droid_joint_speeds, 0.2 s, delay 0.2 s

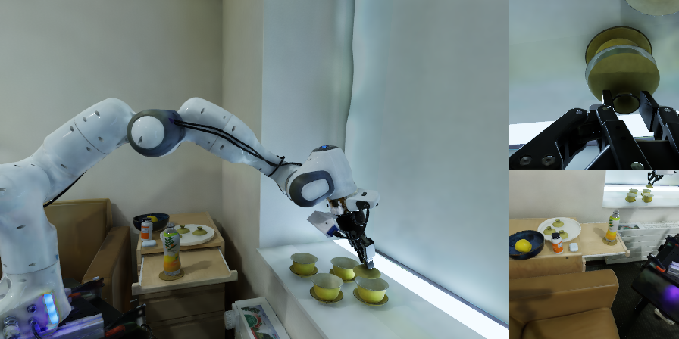R joints -43 54 -1 -69 1 146 -2, 614 -589 192, 27 -25 -93, 70 72 0, 28. Camera -204 -847 558, 77 62 -13, 62 -78 -1

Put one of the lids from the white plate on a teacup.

[0.00, -0.01, 0.00, -0.01, 0.00, 0.00, 0.00, 1.00]
